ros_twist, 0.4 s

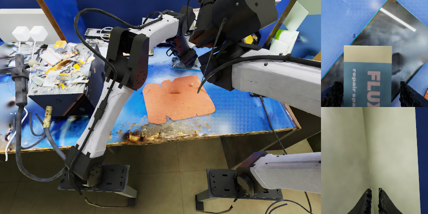R 356 -111 456, 87 -23 43, 47 16 -87, 10. L 504 -80 30, 22 -35 -91, -83 -56 1, 58. Camera -75 1 562, 53 5 -85, 5 -100 -3

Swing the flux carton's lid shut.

right_twist: {linear: {x: 0.000, y: 0.000, z: 0.000}, angular: {x: 0.00, y: 0.00, z: 0.00}}
right_gripper: {position: 0.011}
left_twist: {linear: {x: -0.011, y: 0.014, z: 0.095}, angular: {x: 0.00, y: 0.00, z: 0.00}}
left_gripper: {position: 0.058}
